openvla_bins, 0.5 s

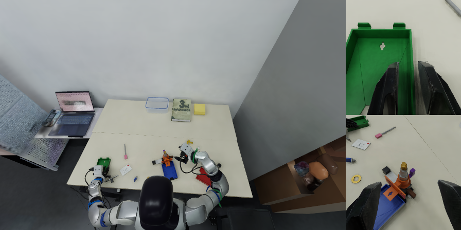R 28 222 847, -76 0 65, 45 -71 53, 60. L -461 364 995, -1 -38 93, 100 -2 0, 18. Camera 1021, -2 -62 -79

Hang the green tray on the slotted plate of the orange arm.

128 128 128 128 128 128 188 128 126 134 128 128 128 56
